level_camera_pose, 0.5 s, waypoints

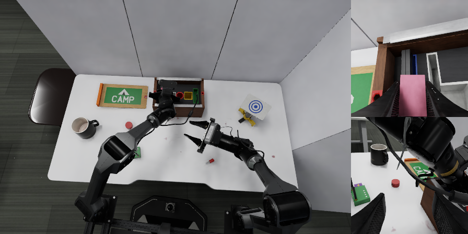R 58 760 254, -89 19 42, 40 -11 91, 49. L -59 870 486, -13 66 74, 97 25 -5, 24. Camera 996, 0 93 38, 100 0 0
R515690314411519542540489591049 L485717372487566574597525495024

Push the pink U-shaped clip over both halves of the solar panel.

R515690314411519542540489591051 L480720371496569572600508498000
